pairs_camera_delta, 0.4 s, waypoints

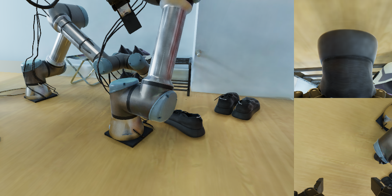R -20 -123 318, 50 79 36, -7 -38 92, 87. L 54 -102 1113, 34 25 90, -91 -15 39, 77. Camera 426, -1 -93 -38

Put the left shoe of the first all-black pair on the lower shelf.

R: position x=+0 y=+0 z=+0 rotation rx=-0.1 ry=+0.0 rz=+0.0 grip=+1 | L: position x=+38 y=-43 z=+107 rotation rx=-0.7 ry=-10.9 rz=-4.1 grip=-39
